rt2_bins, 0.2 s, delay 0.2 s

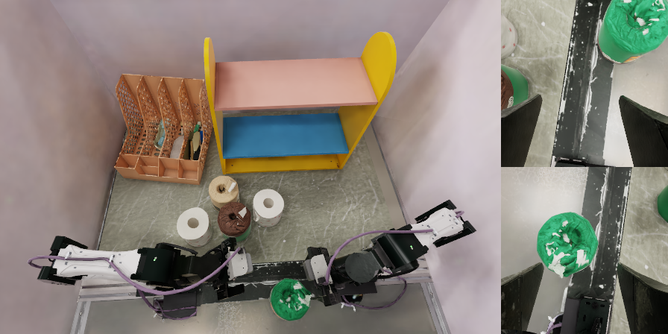R -43 -128 222, -12 81 -58, 99 15 0, 81. L 1 57 197, 11 -80 -59, -99 -13 -1, 83. Camera -122 30 988, 50 -3 -87, -6 -100 0

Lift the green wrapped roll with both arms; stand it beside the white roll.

0 123 121 105 128 127 133 28 106 115 111 129 127 123 21
